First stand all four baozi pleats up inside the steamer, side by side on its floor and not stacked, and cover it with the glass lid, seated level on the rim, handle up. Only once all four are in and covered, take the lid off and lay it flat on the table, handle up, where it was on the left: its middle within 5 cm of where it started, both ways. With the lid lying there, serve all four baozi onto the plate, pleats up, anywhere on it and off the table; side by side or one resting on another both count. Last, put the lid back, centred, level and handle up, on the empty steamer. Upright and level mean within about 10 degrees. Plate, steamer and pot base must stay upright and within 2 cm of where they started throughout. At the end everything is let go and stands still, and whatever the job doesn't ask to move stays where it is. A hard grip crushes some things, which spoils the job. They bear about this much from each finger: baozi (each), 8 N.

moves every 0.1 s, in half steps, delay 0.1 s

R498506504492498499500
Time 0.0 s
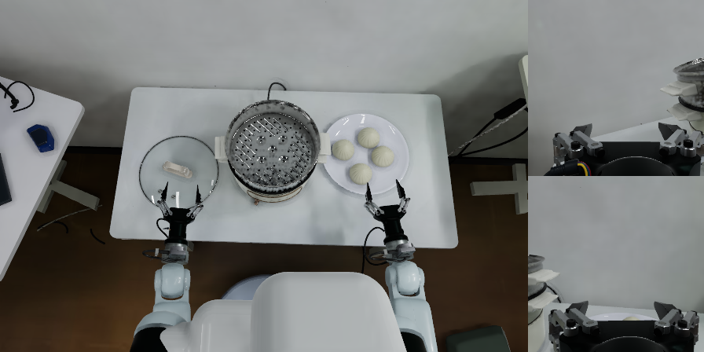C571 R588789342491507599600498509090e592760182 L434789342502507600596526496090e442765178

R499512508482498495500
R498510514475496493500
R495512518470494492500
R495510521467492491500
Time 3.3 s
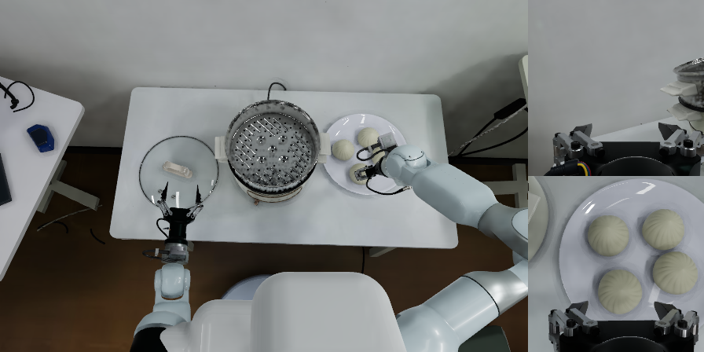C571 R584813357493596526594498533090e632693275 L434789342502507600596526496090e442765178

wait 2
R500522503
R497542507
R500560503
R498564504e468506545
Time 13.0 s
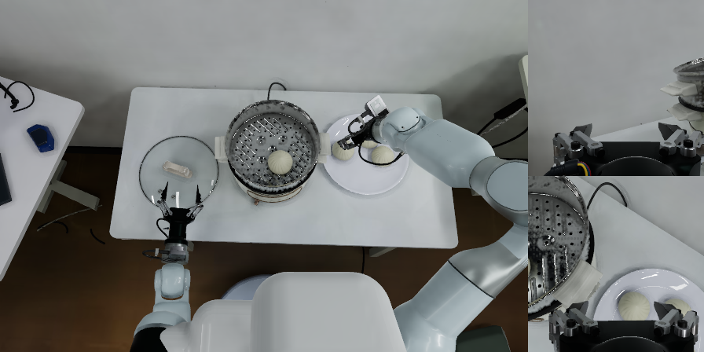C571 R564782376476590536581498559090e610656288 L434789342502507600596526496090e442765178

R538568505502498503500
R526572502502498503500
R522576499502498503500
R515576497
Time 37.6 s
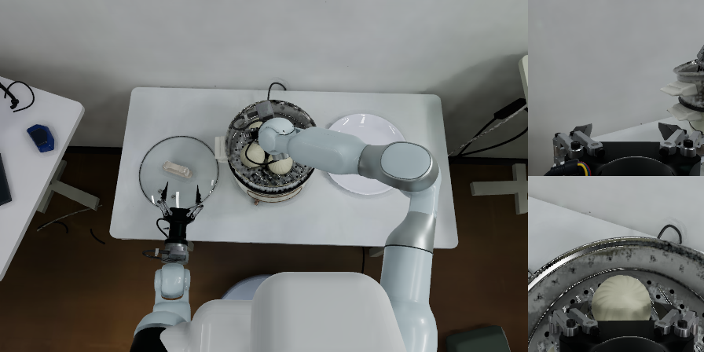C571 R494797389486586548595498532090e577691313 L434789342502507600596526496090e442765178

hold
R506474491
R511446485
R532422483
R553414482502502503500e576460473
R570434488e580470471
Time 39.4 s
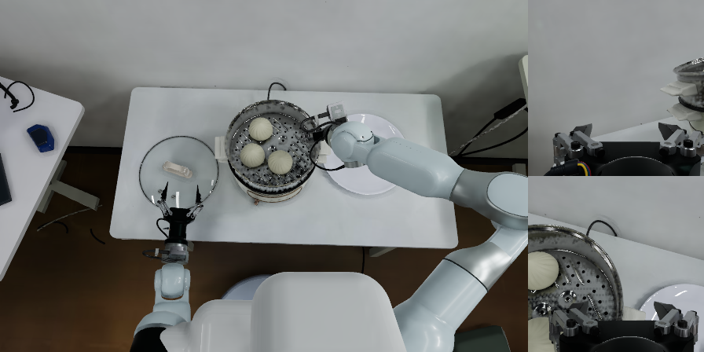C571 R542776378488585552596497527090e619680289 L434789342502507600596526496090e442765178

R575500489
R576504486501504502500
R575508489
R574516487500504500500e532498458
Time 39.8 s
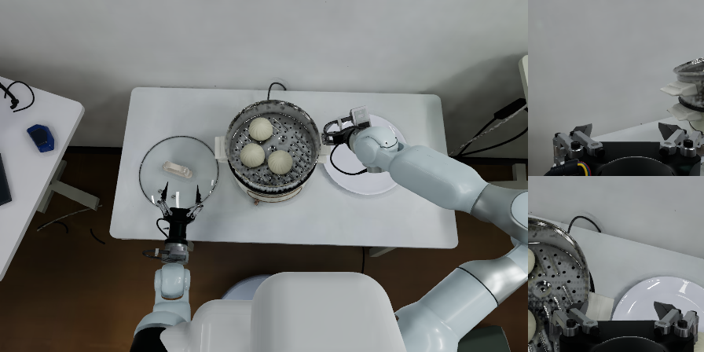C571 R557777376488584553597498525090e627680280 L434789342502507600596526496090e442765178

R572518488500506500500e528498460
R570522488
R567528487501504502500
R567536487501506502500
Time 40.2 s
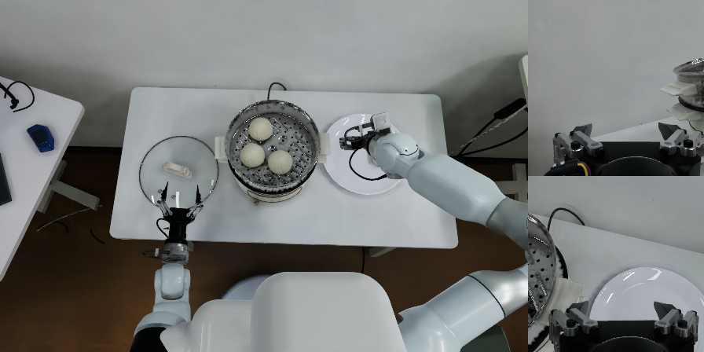C571 R570781375489583554597498523090e632681272 L434789342502507600596526496090e442765178

R564542487
R561548486500504500500
R558550489
R552556488500504500500
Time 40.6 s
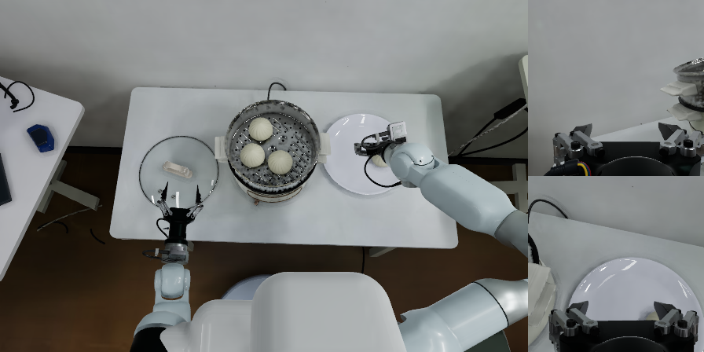C571 R582789373490583555598498521090e636685267 L434789342502507600596526496090e442765178

R551558489
R548564486500504500500
R548562488
R547564487498504501500
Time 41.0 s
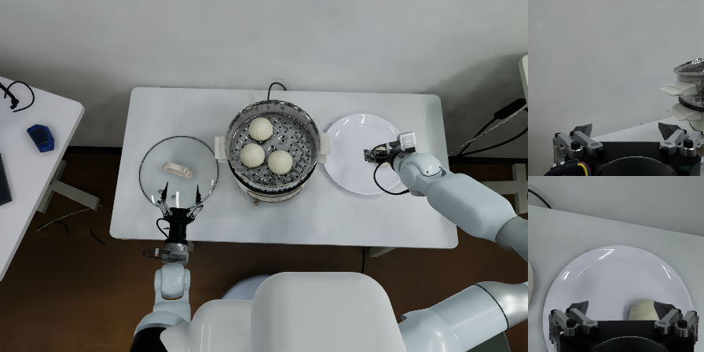C571 R591800372491582557598498519090e637688266 L434789342502507600596526496090e442765178

R545560488
R529540489
R523534491500502500500
R522532497
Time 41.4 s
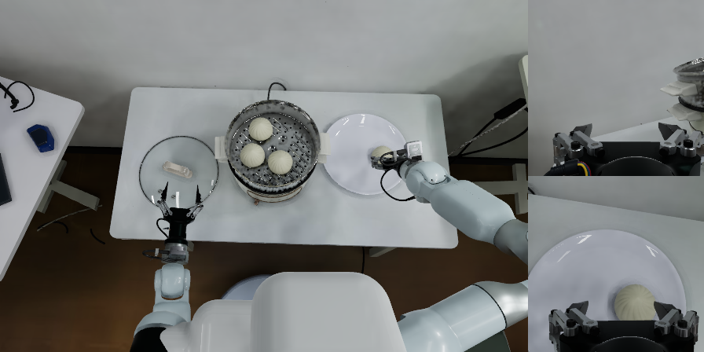C571 R598808371492581557599498517090e637691266 L434789342502507600596526496090e442765178

R525538490
R517528493
R511522495
R508518497500502500500
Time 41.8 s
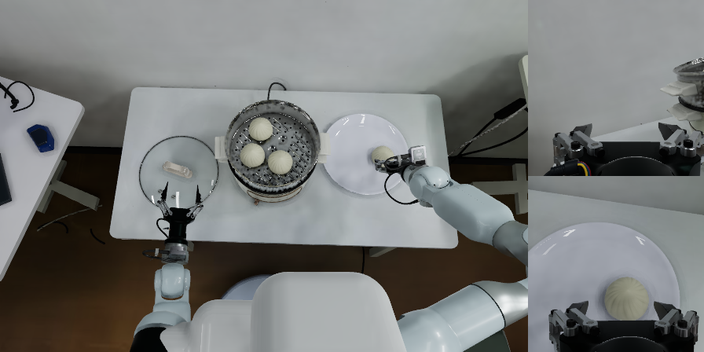C571 R602814370492582557599498516090e637693266 L434789342502507600596526496090e442765178

R508516497e500514497
R505516497e500514497
R508514497
R509514499
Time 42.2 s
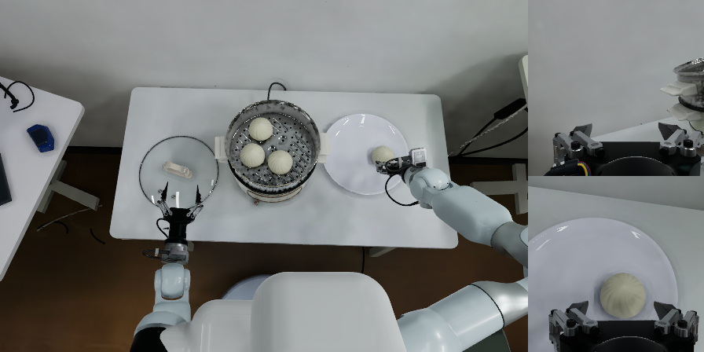C571 R604817369493582557599498515090e637695266 L434789342502507600596526496090e442765178

R507512500
R502508499
R497504500
R496502501
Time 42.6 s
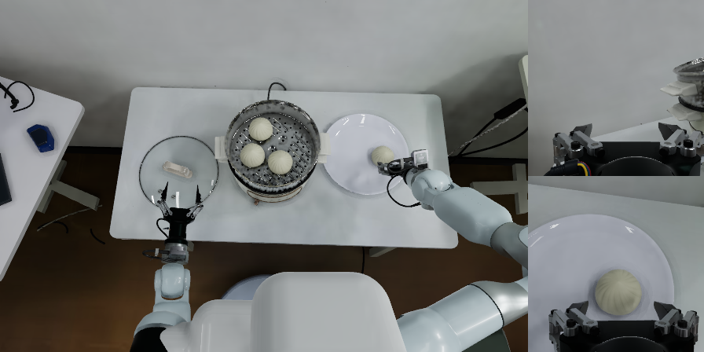C571 R606818369493582557599498515090e636696267 L434789342502507600596526496090e442765178

R496502501
R494502499
R497500500
R497500500
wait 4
R496518515
R493538529
R491554536
R490560539
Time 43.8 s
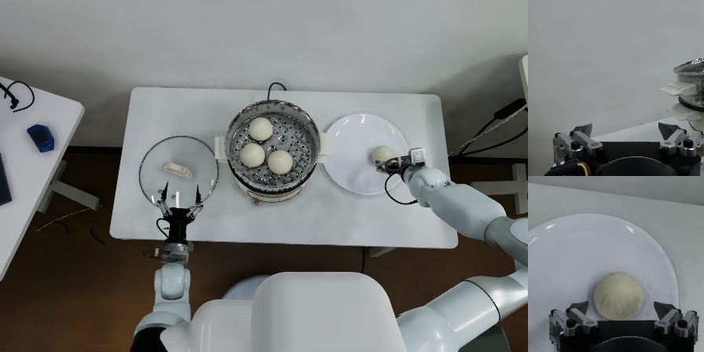C571 R605824374493581557599498515090e633699272 L434789342502507600596526496090e442765178

R492550530
R492538520
R495518511500500500479
R498506504500500500479
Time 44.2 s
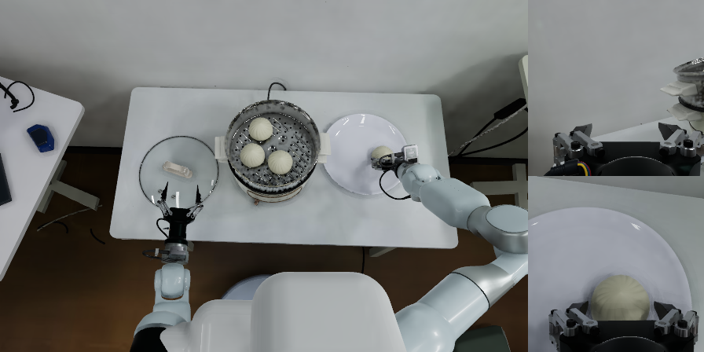C571 R604832378493582557599498516084e629703279 L434789342502507600596526496090e442765178

R500500503500502500485
R501500502500502500495e503508493
Re504508492
R503502498
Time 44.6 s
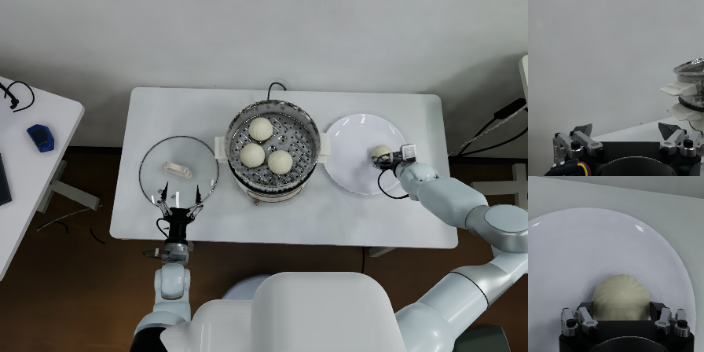C571 R603832379493582557599498515071e628704279 L434789342502507600596526496090e442765178

R503502498
R503478498
R502454499
R492418506
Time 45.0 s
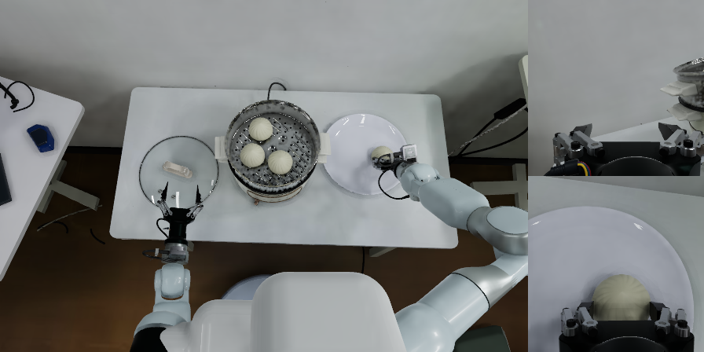C571 R603829378493582556599498515071e630702277 L434789342502507600596526496090e442765178

R484398509
R479408512
R479424512e520486469
R486458508e512498479
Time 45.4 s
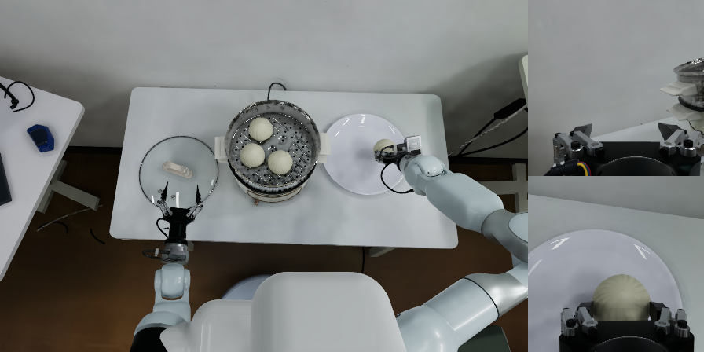C571 R600813378494583556599497515071e634696272 L434789342502507600596526496090e442765178

R495482506
hold
hold
R497496502
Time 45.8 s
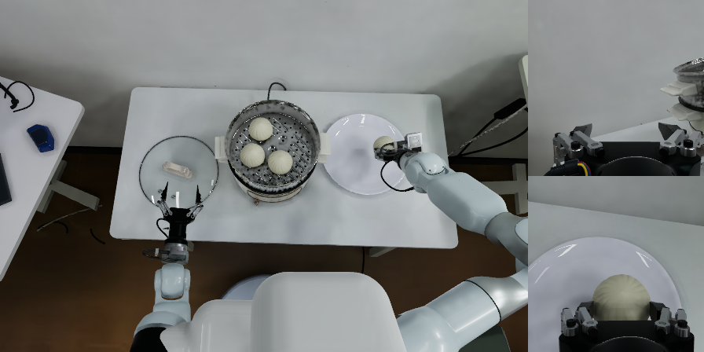C571 R600811378493582557599498515071e635696270 L434789342502507600596526496090e442765178

R497496502
hold
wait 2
R480478502500502500500 L498502504496508505500
R458458503500504500500 L494504509490514510500
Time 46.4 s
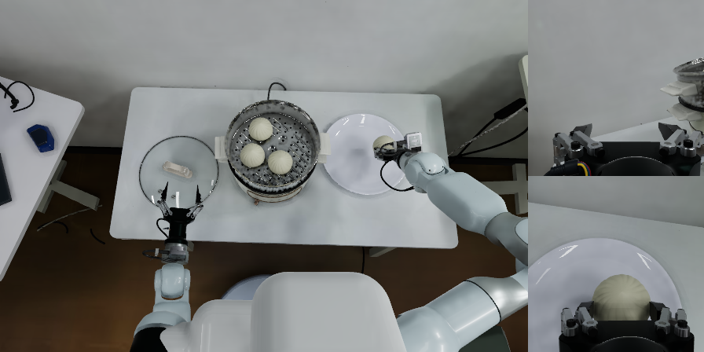C571 R599810378494582557599497514071e635695270 L435790342505508600596527493090e438764179

R440442508502504503500 L486502512489516512500e399484512
R440440508502506503500 L489496512492518513500e391480515
R441442507501506502500 L497504510490520514500
R453458506 L497504507493512507500
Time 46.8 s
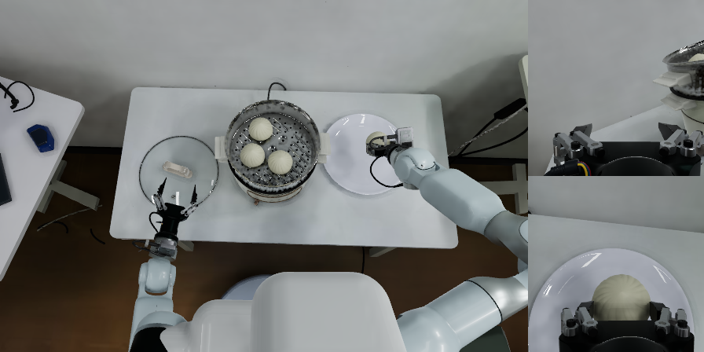C571 R589799379497582557600498508071e635693270 L433791344516517597591534479090e424762181

R451458507503502500500 L491500509493512507493
R449452504500506500500 L492504510490516510493
R434442507501504502500 L485500513490516514495
R452456509e492498513 L490500510494512509500
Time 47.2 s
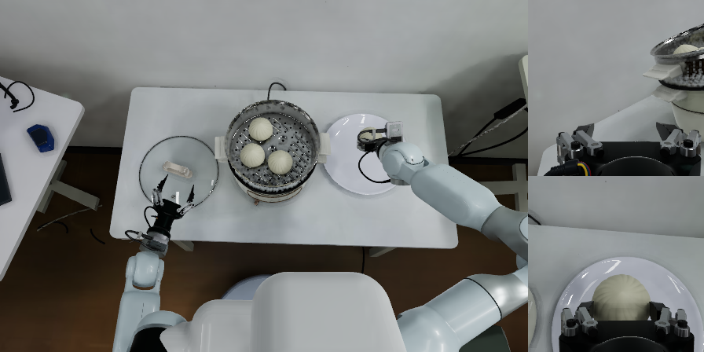C571 R580791379499582557600498504071e633691273 L432792346525525594586539467084e414760185

R450460506501502502500e490500517 L490502510492512510500
R443460503500506500500 L491506511488518514500
R433458505501504502500 L486500515489518512500
R430460508501502502500 L483502517489520515493
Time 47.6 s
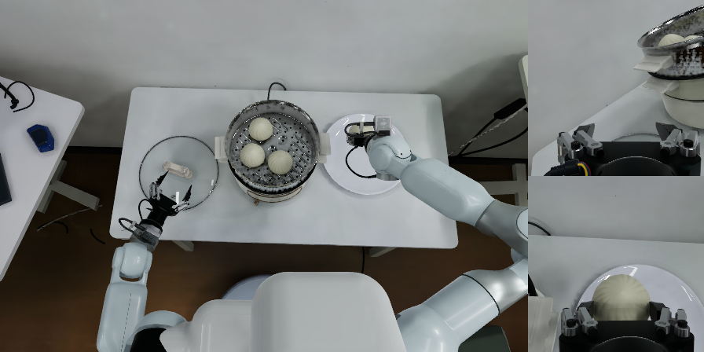C571 R571783379502582557600498500071e630690277 L431793348533534588578542454084e403757191

R431462507501504502500 L483508517484526519493
R421464506503504500500 L481504521484528519492
R420468505502504499500 L479504522484528519500
R415476504500504500500e458510549 L481508521482528520495
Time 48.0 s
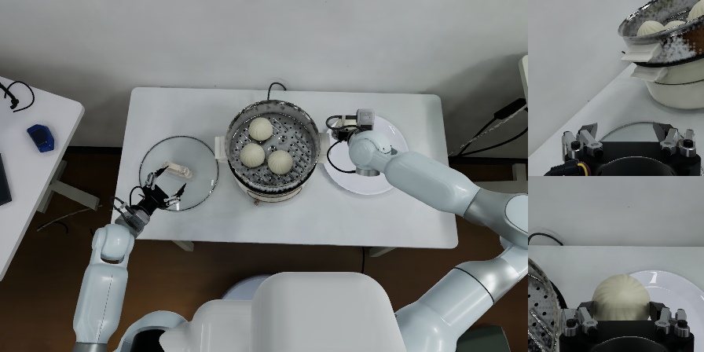C571 R559777380505582557600497495071e624690284 L429795350545549575561544434075e390750203

R414478507501504502500e457516547 L481508521483528521500
R415490504500504503500 L483508521484528519495
R416494503498504501500 L483508521484528519500
R416498503500504500500 L482506523484526519494
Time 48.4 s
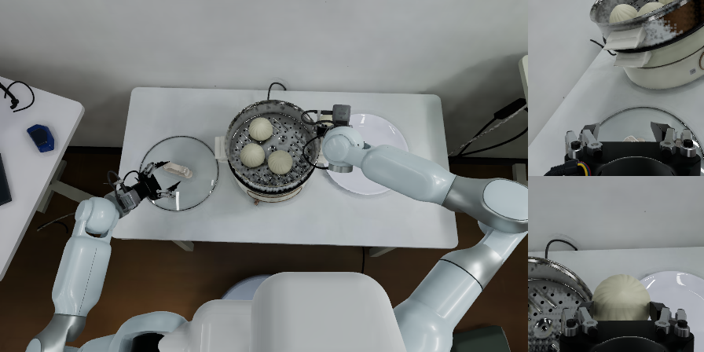C571 R544774381507582557599498490071e615691294 L427797353551564557539541418069e380743219

R415500504500504500500 L482504523483528521500
R415504501500504500500 L482504523483528521495
R415504504501504502500e434520542 L481502525484528519500
R415514501498504501500e430522539 L483504524484528519495
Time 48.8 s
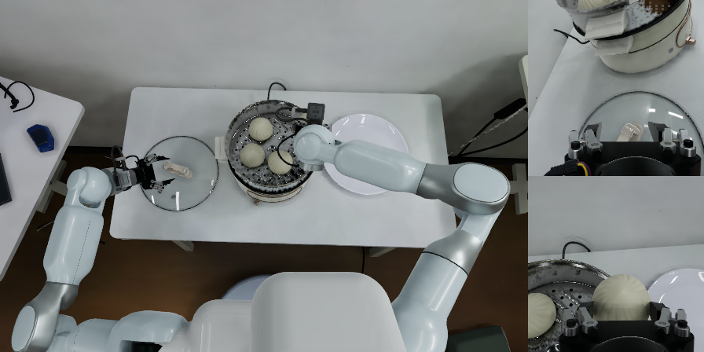C571 R529774382510581557599498485071e603693302 L424800355551578536515533407064e377739237

R418520501498506501500 L483504529485526518500
R441540500500504500500 L488508528484526516495
R464560498500504500500 L488514525483526517500e518478595
R488572496 L492518523485526518500e517470591
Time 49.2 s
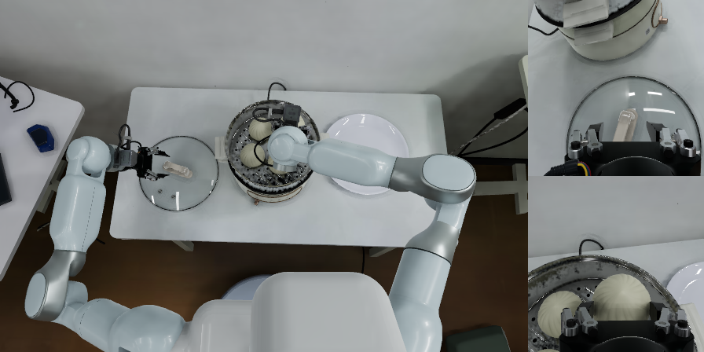C571 R519781383512581557598498481071e593698308 L421803359545588516491522403058e381739255

R492566496 L489522520485524518500
R498550497 L496518515488516511500
R498540497 L498518514491514509500e516478550
R497534500e488506504 L495520511492514510500e512470548
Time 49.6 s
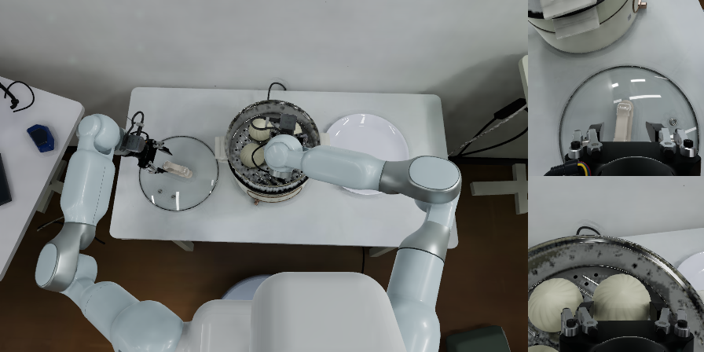C571 R518791382513582557598498481071e590703308 L420807361538592502476512404058e385735269

R497532500e488504504 L497520510492514510500
R499524498 L497516507493512507500
R497518500 L496512505493506505500
R497510500 L496512505495506506500
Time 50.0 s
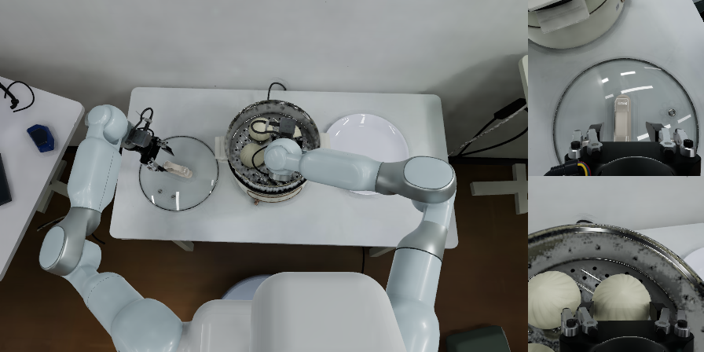C571 R518796382513582556598498481071e589704309 L420811363533594495468506406058e388731276

R498504501 L498514504495508506500e507474527
L501514504495508506500e508474529
L493514505495508506500
L498508504498506504500
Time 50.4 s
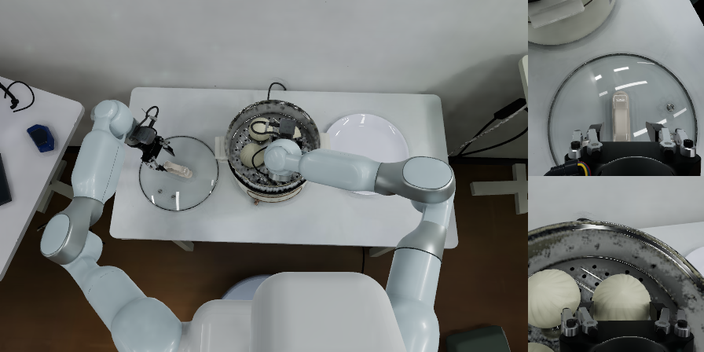C571 R518797382513582556598498481071e588705309 L420813363529595489462501408058e389728281

L498504501
Le496486505
Le496486505
L496498501
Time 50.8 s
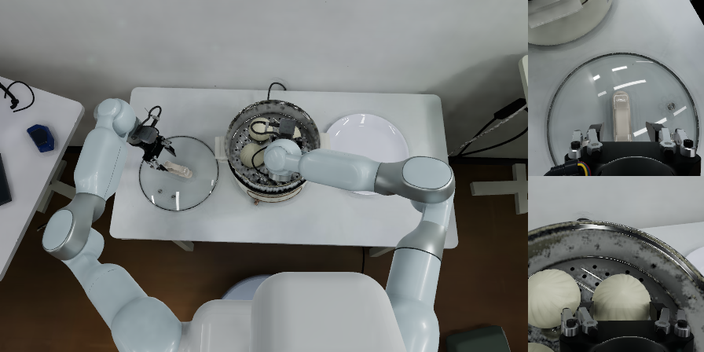C571 R518797382513582556598498481071e588705309 L419814363528595489461501408058e390727282

hold
hold
hold
hold
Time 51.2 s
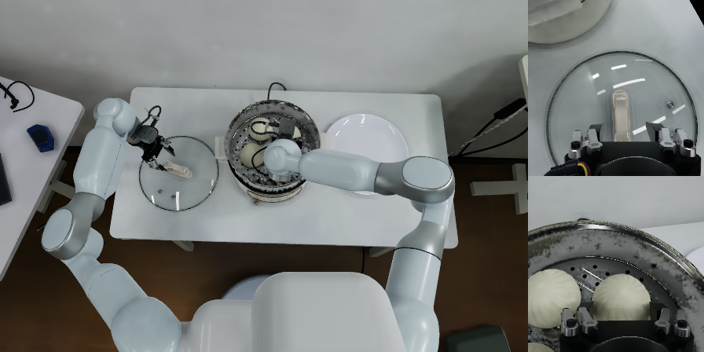C571 R518797382513582556598498481071e588705309 L419814363528595489461501408058e390726283

hold
hold
hold
R500500500500500500520 L504526502500496500500
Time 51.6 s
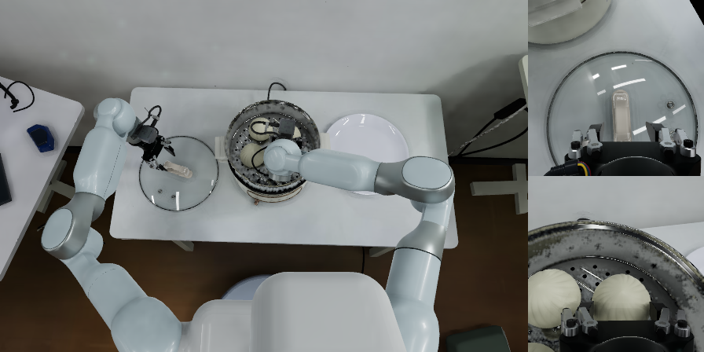C571 R518797382513582556598498481071e588705309 L419814364528595489461501408058e390727283

R500500500500500500520 L508550504500494500500
R500500500500500500515 L513564494
L513560491e512504511
R500472490 L507536493497500500460e504492509
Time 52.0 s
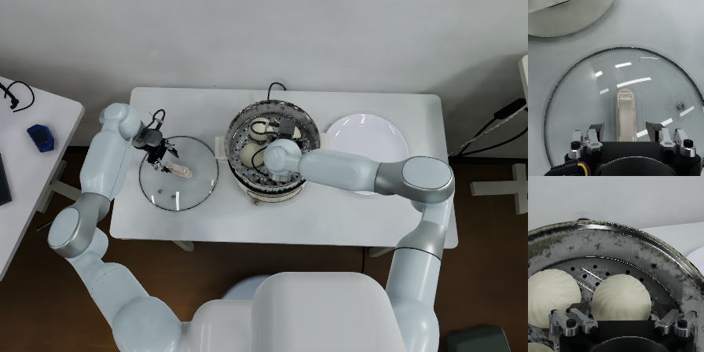C571 R518797382513582556598498481090e589703309 L422824364529595491464502407058e392728284

R499444481 L495512493497500502460
R507426483498492501500 L497500502500500500460
R518426485498486501500 L500500500500500500473
R530424487498488501500 L500500500500500500481
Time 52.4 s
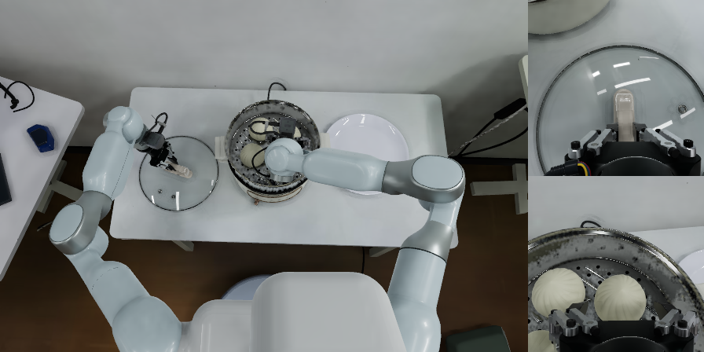C571 R519786378510582556599497487090e593698307 L422825364528595489464500407020e392727285

R520448491500494500500 L500500500500500500481e495480506
R536460492500488500500 L500500500500500500481e495478506
R552466480494476499500 L494502499
R550472492497488500500
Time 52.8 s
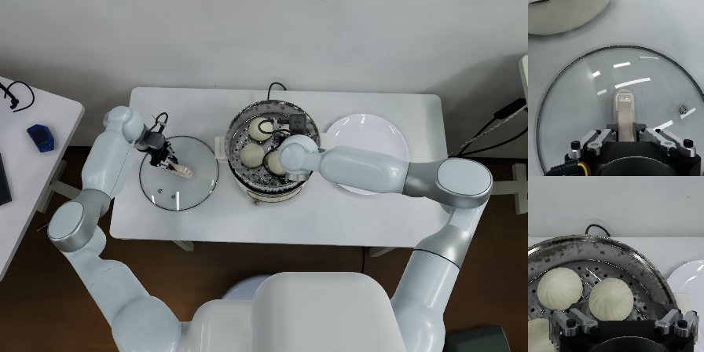C571 R524777374503584554600497500090e603692302 L422825364528595490464500407020e392725285

R554480494500490500500 L499478498
R557486480497480500500 L497454500
R572488481496482501500 L489432505e475452496
R567490485497484500500 L485422510e472444495
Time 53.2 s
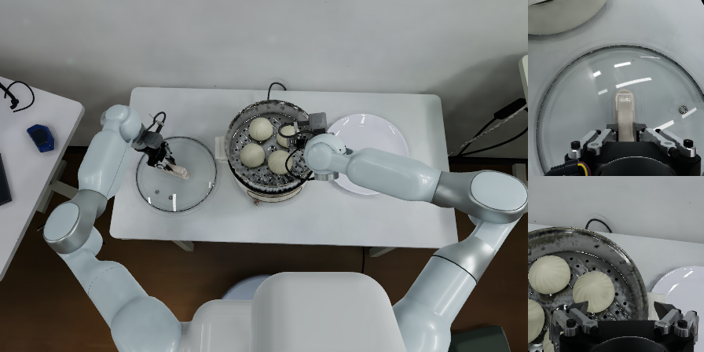C571 R533774371496585552599497513090e615689293 L421819362528595488464499407020e389722284

R557494487497488500500 L477432506
R561496482497486500500 L480442502
R569496481497482500500 L485446503
R579498476494482499500 L493464507
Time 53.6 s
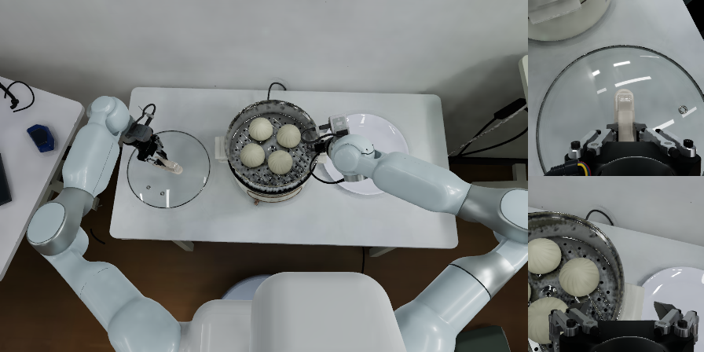C571 R544774367489586549596497526090e625687283 L415808362527595488464499407020e386715283

R578498479494482499500 L501482509e493468505
R552496488497490500500e525474458 L506494505e497468507
R546498489500494500500e517470466 L497494502
R544496489499488498500 L500494503
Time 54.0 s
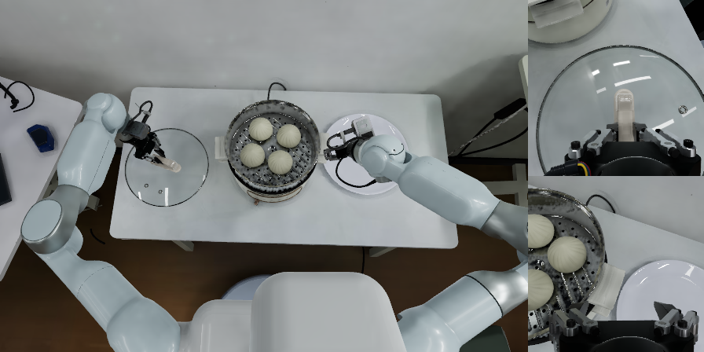C571 R554774364484588546593498537090e633685273 L415806362527595489464499407020e385711283

R545498488497490500500 L501494504
R535496495500496500500 L503496505e499474506
R531498495500496500500 Le500472507
R524498493499494498500e502470486 L494498499
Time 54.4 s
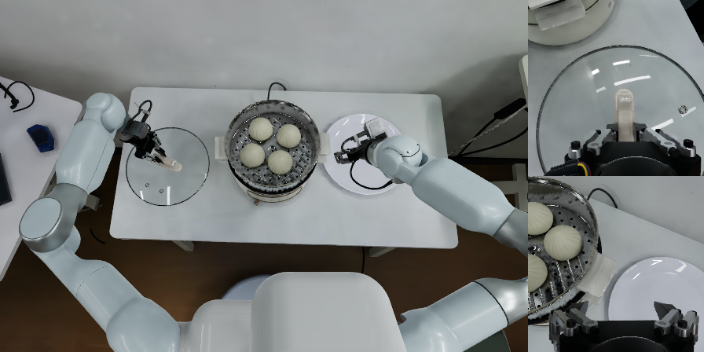C571 R560775362481588543590498543090e635682268 L415806363528595489464500407020e385709284

R525498497499496498500e500468490
R519494499500496500500
R517496500500496500500
R518498497499496498500 Le500476507
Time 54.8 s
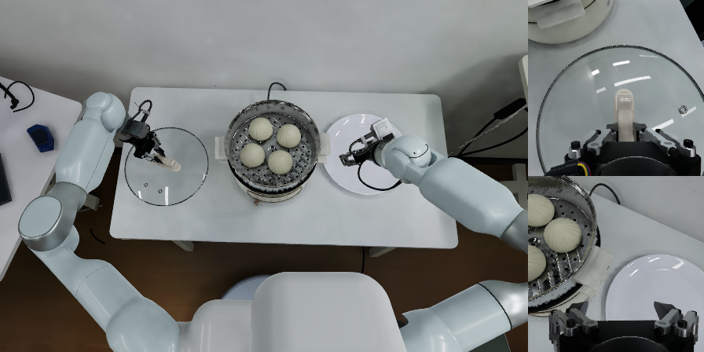C571 R563775361480589542588498547090e635677266 L416806363528595489464500407020e385708284

R519500496e497470495 Le500474507
R513498498e492464499 L494500499
R506496501
R498494501
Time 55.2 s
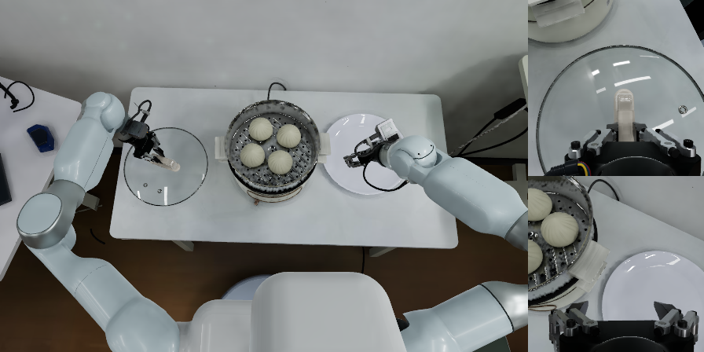C571 R566775360480589541588498548090e635674265 L415805363528595489464500407020e385705285

R498496501
hold
hold
hold
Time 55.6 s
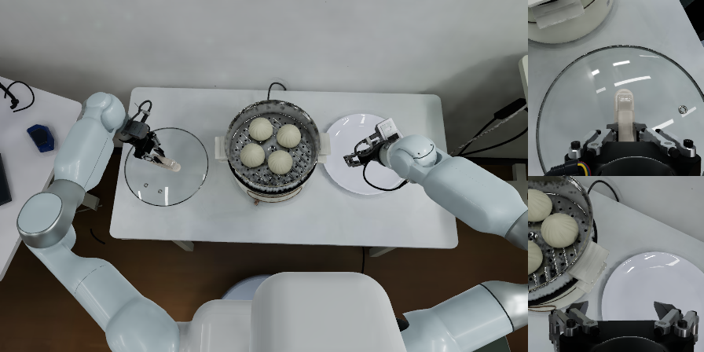C571 R566775360480589541588498548090e635673265 L416806363528595489464500407020e385705285

hold
hold
L496470501
L491442501
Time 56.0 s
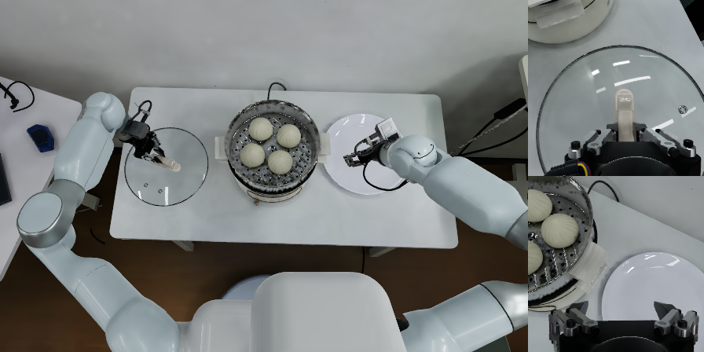C571 R566775360480589541588498548090e635673265 L415804362528595489463500407020e384704284

L485406503502496499490
L485388503502494499490
L501380504503494500490
L519380506e490442490
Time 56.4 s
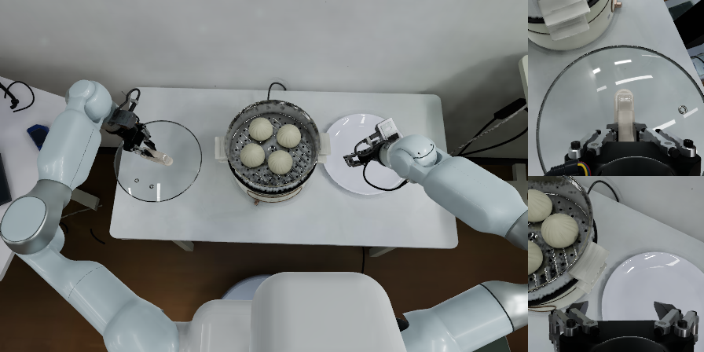C571 R566775360480589541588498548090e635673265 L412784362528595490467499405020e382696282

L545402508502498499490e500440500
L553424506501496502490
L564454501500496500490
L567470502
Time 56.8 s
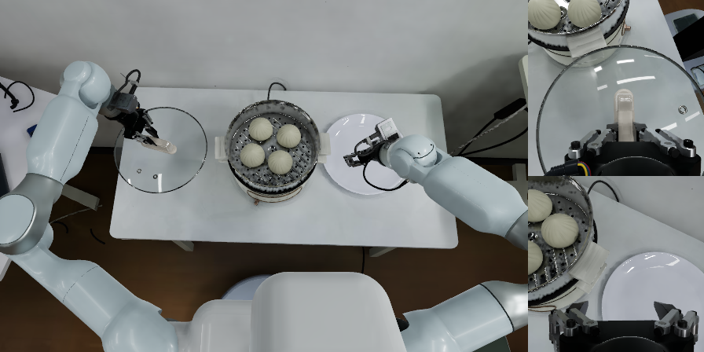C571 R566775360480589541588498548090e635673265 L423767364529595492470501404020e382688282

L568486503e517470517
L575488506500498500490e522466521
L568492503
L567496502
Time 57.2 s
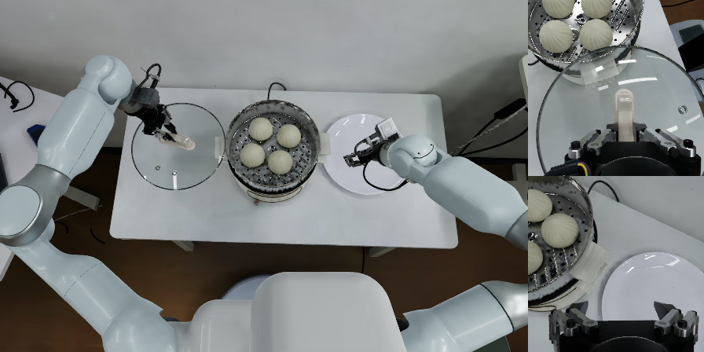C571 R566775360480589541588498548090e635673265 L437765365529595492472500404020e385683286

L570498502500498500490
L573496503
L573496503e530474525
L574496504500500500490e533472526
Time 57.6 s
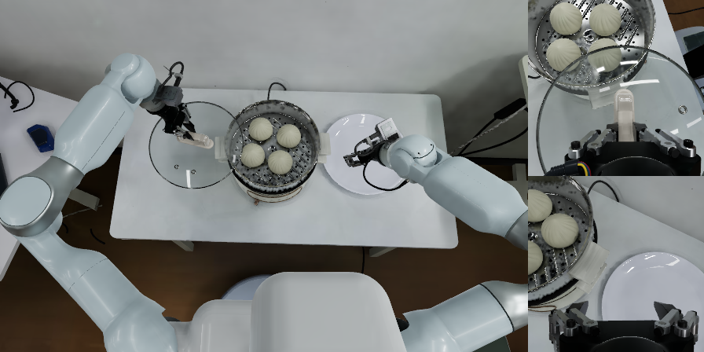C571 R566775360480589541588498548090e635673265 L452765366530595492473501404020e390681290

L566496503
L568498503500498500490
L571498504
L573496503500498500490
